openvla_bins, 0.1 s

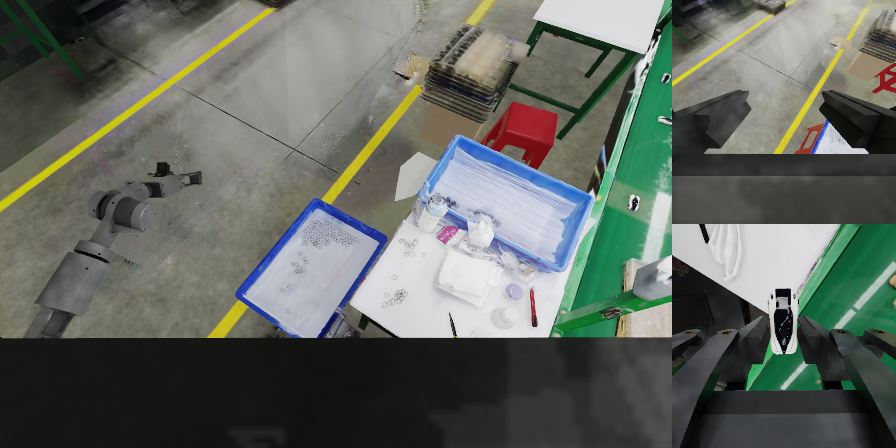R 548 441 782, 0 47 88, 100 3 -1, 30. L -454 -148 964, 4 -32 95, 100 0 -4, 74. Base. Camera 1079, 0 -47 -88

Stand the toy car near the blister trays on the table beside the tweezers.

126 128 129 128 127 128 86 128 128 128 128 128 128 254 128 128 128
